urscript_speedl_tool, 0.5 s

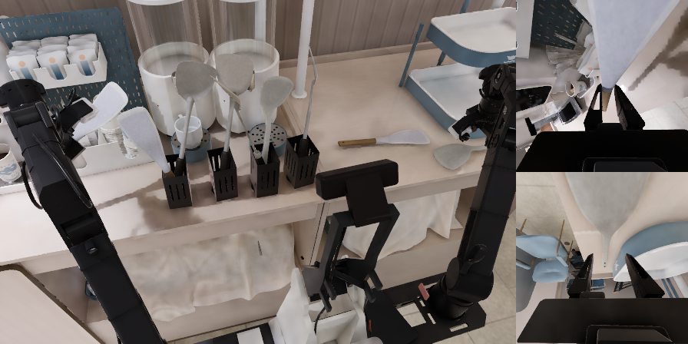R 658 695 769, 32 93 19, -29 -9 95, 55. L -437 552 586, -23 74 63, 72 57 -40, 20. Camera 769, 0 74 67, 100 0 0

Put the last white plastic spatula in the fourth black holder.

speedl(in_tool([0.015, -0.004, 0.052, 0.12, 0.09, -0.04]), a=5) # right
rq_move(144) # right
speedl(in_tool([0.214, -0.015, -0.136, 0.37, 0.55, -0.58]), a=5) # left
rq_move(255) # left
